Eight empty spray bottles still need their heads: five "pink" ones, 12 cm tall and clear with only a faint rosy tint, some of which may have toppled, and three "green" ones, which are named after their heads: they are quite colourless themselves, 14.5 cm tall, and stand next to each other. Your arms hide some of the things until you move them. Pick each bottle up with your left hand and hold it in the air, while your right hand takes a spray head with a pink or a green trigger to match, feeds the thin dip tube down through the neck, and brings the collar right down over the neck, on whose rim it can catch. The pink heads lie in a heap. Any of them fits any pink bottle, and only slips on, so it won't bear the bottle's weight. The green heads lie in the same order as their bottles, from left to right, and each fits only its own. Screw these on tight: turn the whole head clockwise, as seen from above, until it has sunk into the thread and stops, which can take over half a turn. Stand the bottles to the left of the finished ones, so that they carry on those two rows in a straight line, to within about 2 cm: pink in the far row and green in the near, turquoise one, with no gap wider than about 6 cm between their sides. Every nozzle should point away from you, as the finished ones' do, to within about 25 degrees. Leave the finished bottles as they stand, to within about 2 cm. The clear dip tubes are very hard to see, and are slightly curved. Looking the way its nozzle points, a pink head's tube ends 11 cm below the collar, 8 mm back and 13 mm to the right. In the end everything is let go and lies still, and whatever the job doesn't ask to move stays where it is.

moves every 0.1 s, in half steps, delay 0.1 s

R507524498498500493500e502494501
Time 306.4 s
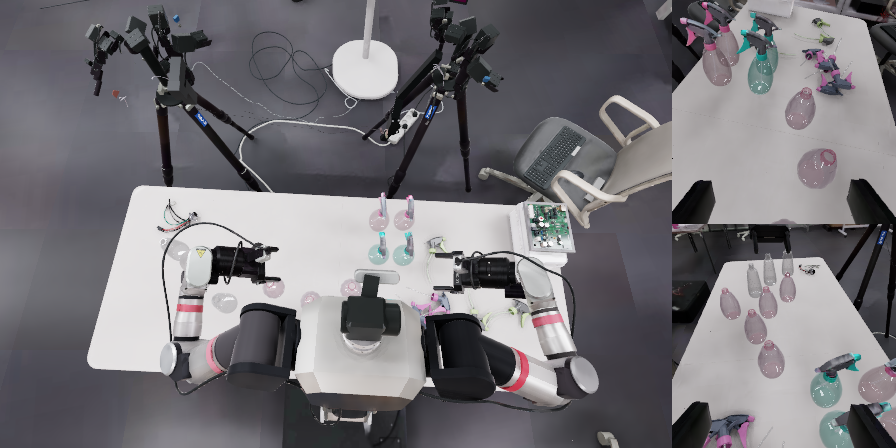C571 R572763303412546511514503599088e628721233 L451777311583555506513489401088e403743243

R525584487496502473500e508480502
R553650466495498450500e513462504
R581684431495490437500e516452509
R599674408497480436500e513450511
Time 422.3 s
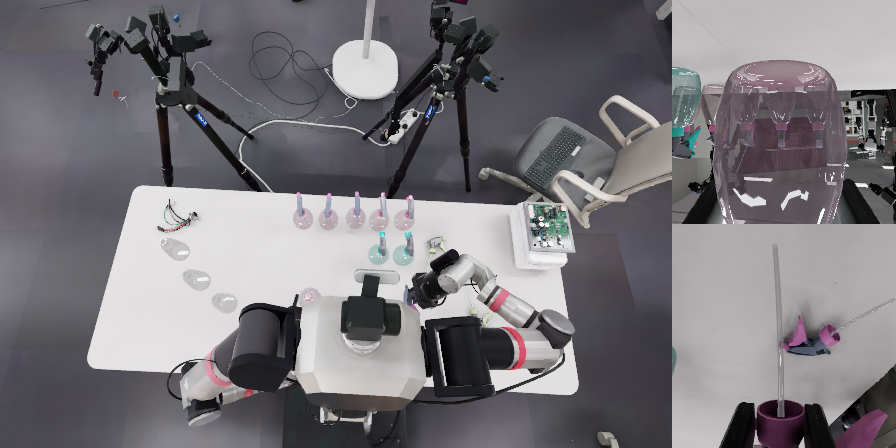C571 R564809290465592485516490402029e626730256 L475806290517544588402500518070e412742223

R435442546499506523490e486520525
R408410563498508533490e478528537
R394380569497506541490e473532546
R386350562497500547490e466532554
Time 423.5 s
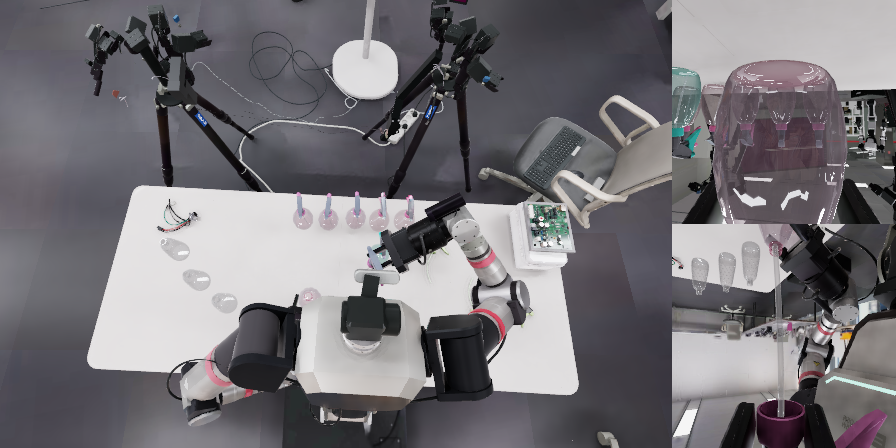C571 R521731302415538464539502408029e608741282 L475806290517544588402500518070e412742223

R500496500
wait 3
L503502503e499502502
L515506507498506499490e499506510
L529510515499516497490e495510522
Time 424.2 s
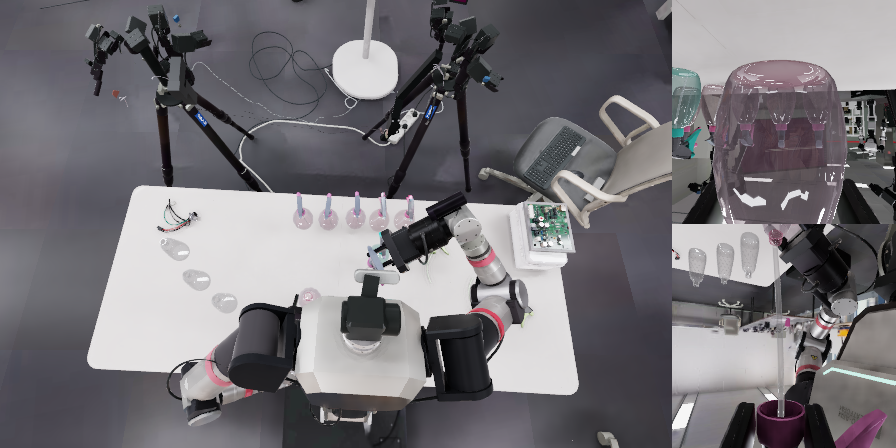C571 R521730302414538464539502408029e608741282 L476807290518544588402500520070e412743224

L543514522497524495490e493516536
L554518528497530497490e491520548
L566518530499536496490e492522556
L574516532499540496490e493522567
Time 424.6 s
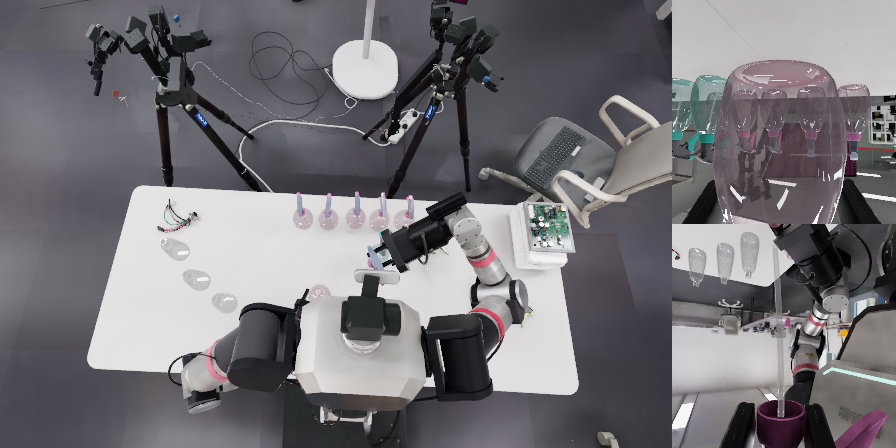C571 R521730302414538464539502408029e608741282 L487810295537545581408504540070e410746233

L576514531497546495490e493520575
L579506529499550496490e492516584
L577502527501552498490e494512591
L577496522501556498490e497506596
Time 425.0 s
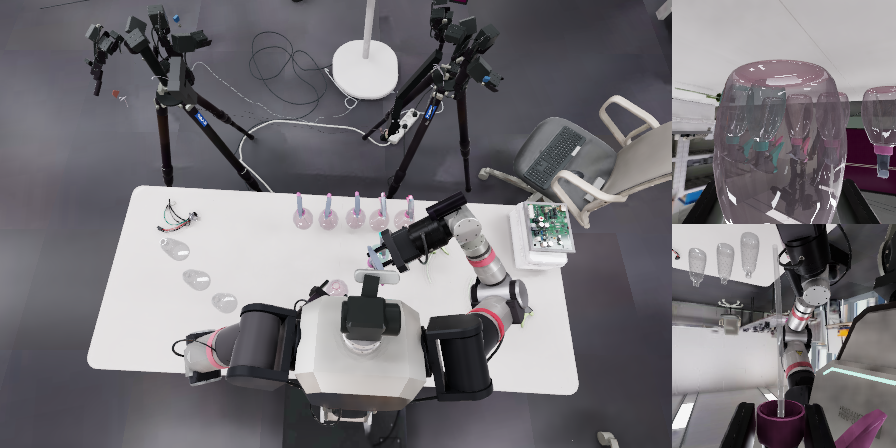C571 R521730302414538464539502408029e608741282 L503813299564546562428508569070e409749249

L569490520501558496490e500500599
L562482518503558499490e502492599
L552474515504556499490e504486600
L544464512505556497490e507478597
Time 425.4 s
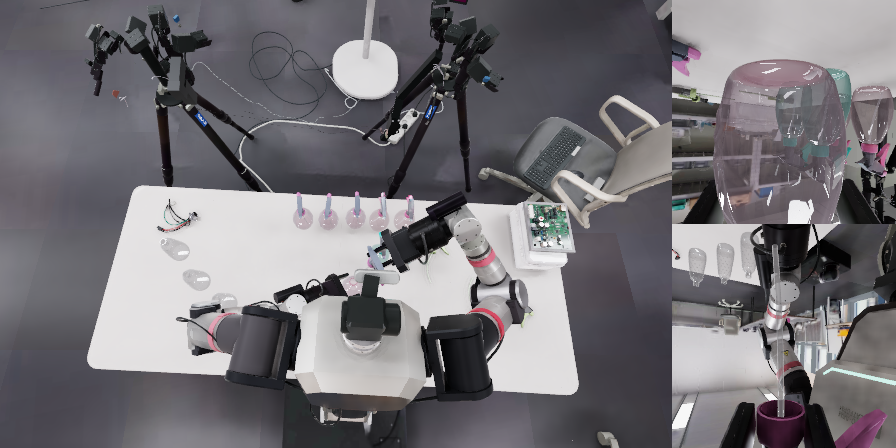C571 R521730302414538464539502408029e608741282 L516809301585544530463509592070e409748268

L532462510506556500490e510470593
L524454512506552500490e511464592
L516446509504550499490e511458583
L508442507504548499490e514456576
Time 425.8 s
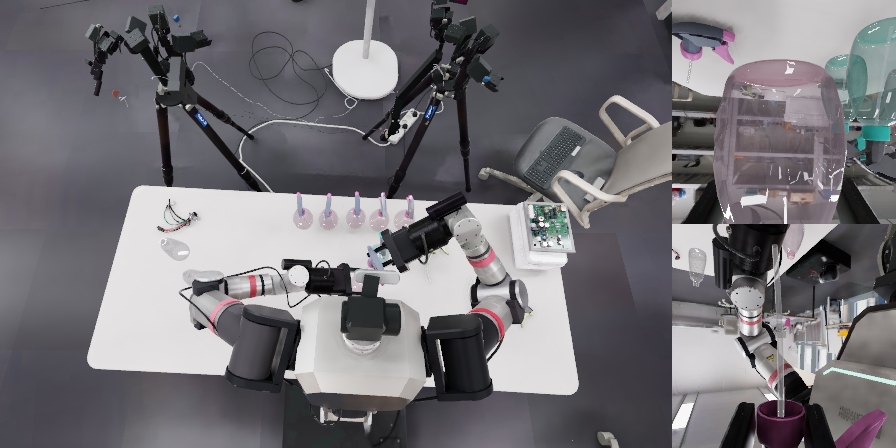C571 R521730302414538464539502408029e608741282 L521800301590543496501506600070e411741286

L503442509507544498490e514454568
L498440508507540498490e513454559
L494442506505536497490e511454550
L492446506505530497490e511458544
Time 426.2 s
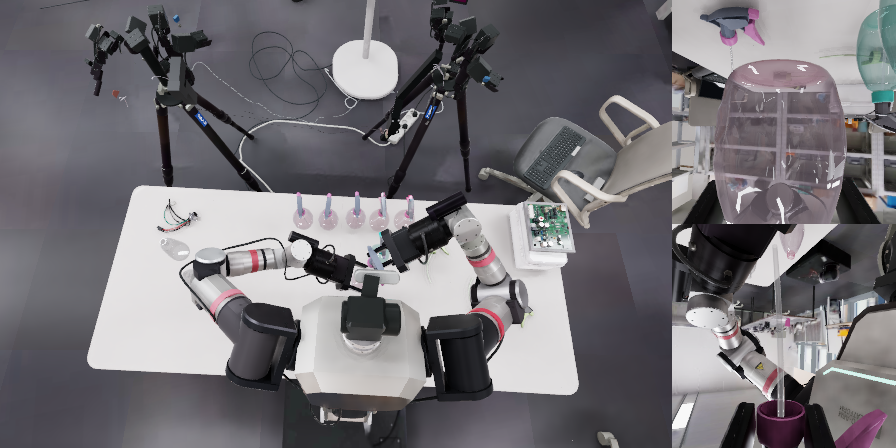C571 R521730302414538464539502408029e608741282 L521788302586542471531503595070e413733298

L492452504504526499490e510462535
L493458502503520499490e509470526
L495468503503514499490e507478519
L497484503502508501490e505486512
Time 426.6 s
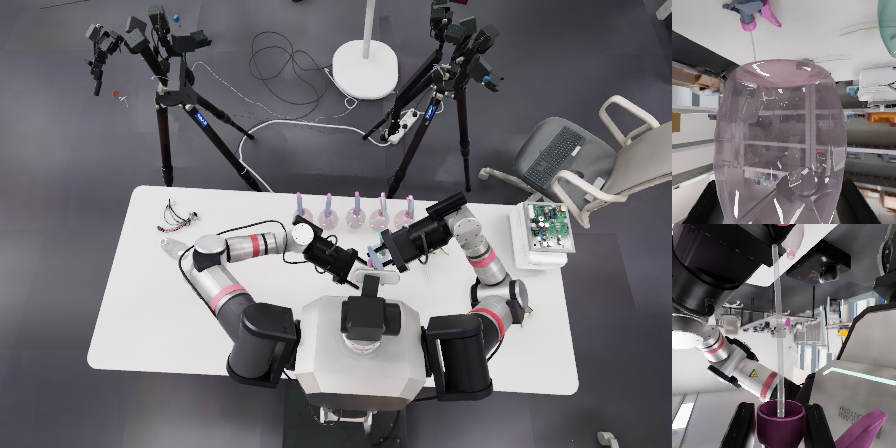C571 R521730302414538464539502408029e608741282 L519780302581541459544501590070e415727303

L499494502e503494505
hold
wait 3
R500506500
R501514498
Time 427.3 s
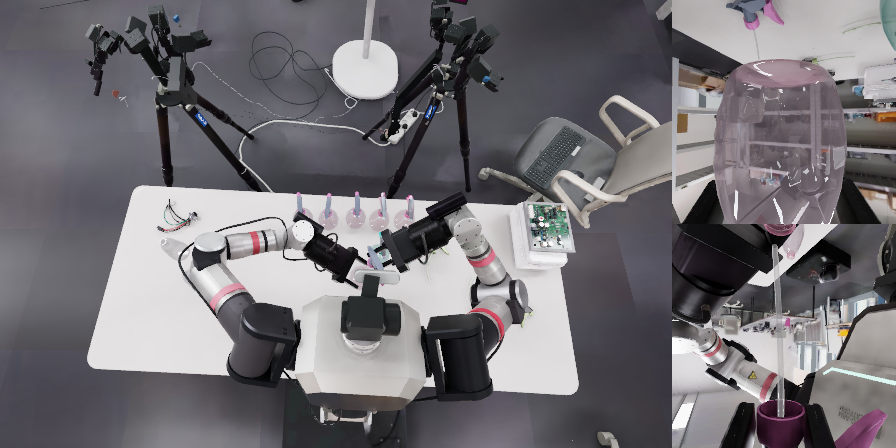C571 R521730302414537464540503408029e608742282 L519779302581542458546500589070e415725304

R499520497
R499520497
R500520500
R500520500
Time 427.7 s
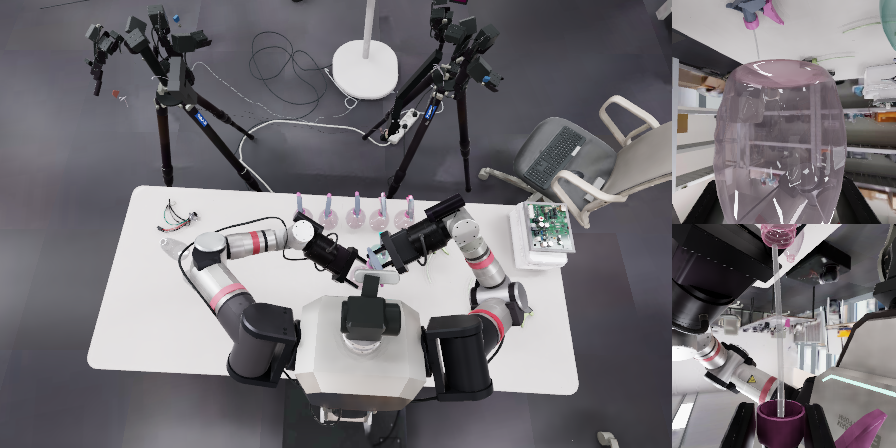C571 R521734302414537464540503408029e608743280 L519779302581542458546500589070e415725304

R498522499
R498524499
R497526501
R496528501
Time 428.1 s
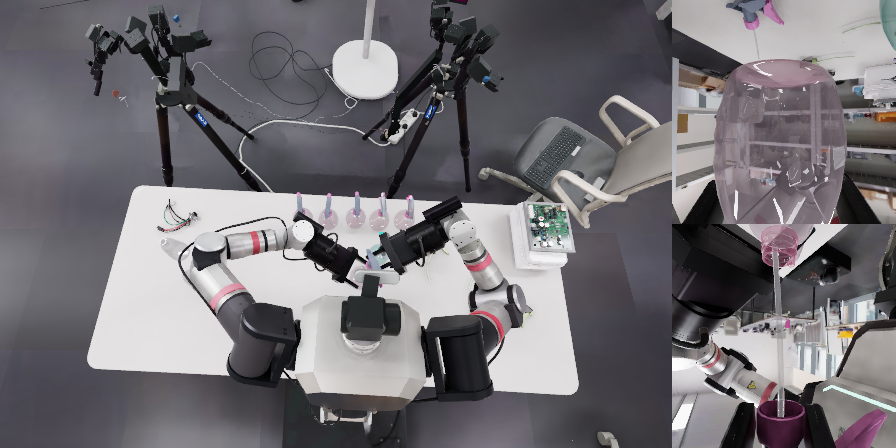C571 R521739302414537464540503408029e607745278 L519779302581542458546500589070e415725304

R494528500
R496528499
R496528501
R494526500
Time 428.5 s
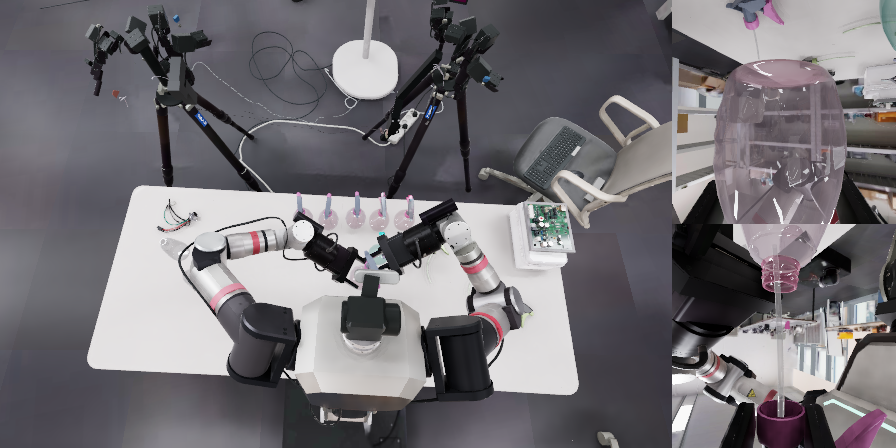C571 R520744302415538464540503408029e606747277 L519779302581542458546500589070e415725304

R496516499
R498516499
R497520501
R496518501
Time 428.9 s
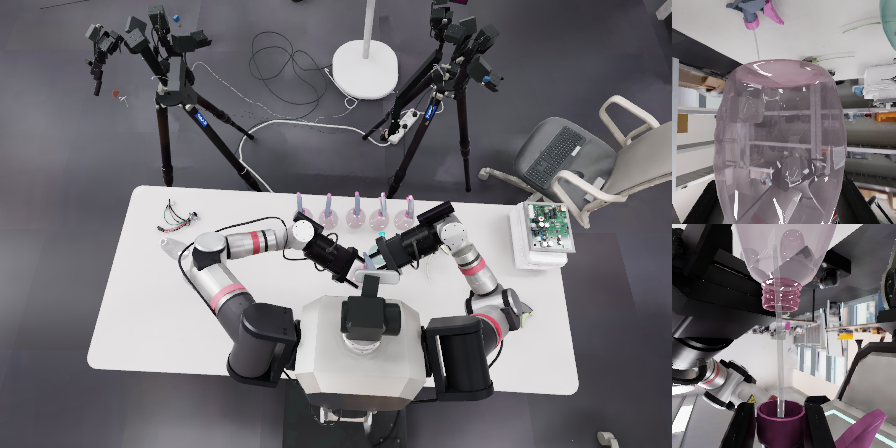C571 R519748302415538464540503408029e605748275 L519779302581542458546500589070e415725304

R496516501
R497516501
R498516499
R498514499
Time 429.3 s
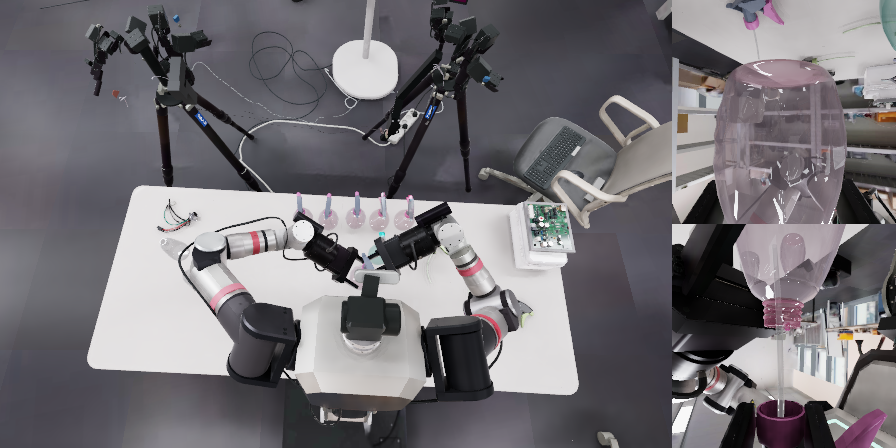C571 R519751302415538464540503408029e605749275 L519779302581542458546500589070e415725304

R498512499
R498512499
R498512499
R497510501
